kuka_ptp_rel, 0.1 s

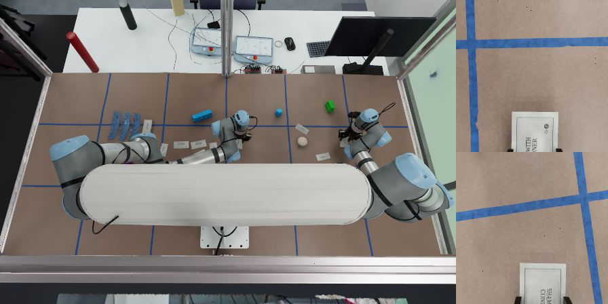R joints 70 -91 81 -61 130 38, 485 -732 48, 0 0 -100, -17 -98 0, 45. L joints -28 -156 -59 -97 -109 -69, 475 -82 45, 0 0 -100, -5 -100 0, 45. Camera -160 4 1564, 35 -1 -94, -1 -100 1

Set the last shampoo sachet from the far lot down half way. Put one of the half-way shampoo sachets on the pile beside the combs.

R: PTP_REL {A1 0.04, A2 0.01, A3 -0.02, A4 -0.02, A5 0.01, A6 -0.05}
R: GRIP(23.9)
L: GRIP(24.2)
